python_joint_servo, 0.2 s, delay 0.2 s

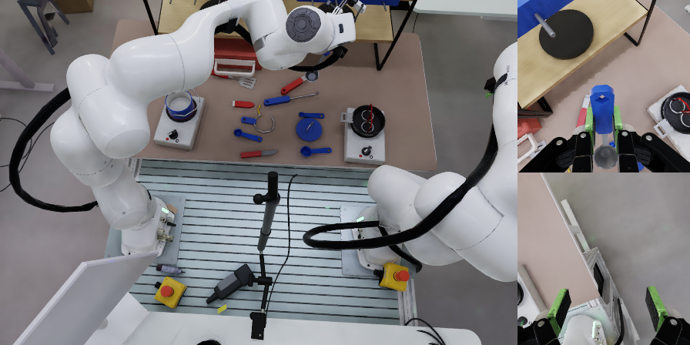R joints -23 -42 -19 -143 -9 116 -14, 296 -678 249, 24 -9 -97, -36 -93 0, 87. L joints -56 5 0 -105 28 144 -36, 431 -175 297, 55 -33 -76, -59 -80 -7, 22. Camera -303 9 1130, 36 1 -93, 4 -100 1
right.servo_j([-0.398, -0.727, -0.326, -2.496, -0.159, 2.025, -0.236])
right.gripper.move(0.087)
left.servo_j([-0.980, 0.087, 0.006, -1.840, 0.489, 2.516, -0.629])
left.gripper.move(0.022)

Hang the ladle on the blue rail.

left.servo_j([-1.086, 0.254, 0.047, -1.638, 0.904, 2.469, -1.198])
left.gripper.move(0.000)
